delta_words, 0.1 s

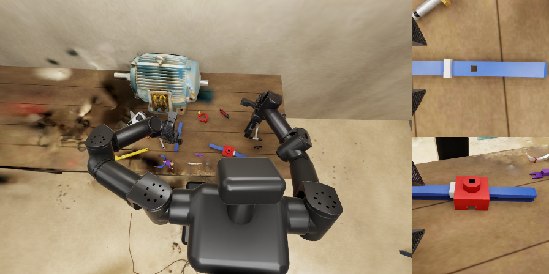R 256 1063 338, -33 76 -55, 24 64 73, 49. L -195 1102 293, 0 100 0, 99 0 -13, 50. Camera 1179, 0 96 29, 100 0 0

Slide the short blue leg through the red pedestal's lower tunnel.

R right 0 open 1 L right 1 down 1 near 1 close 2
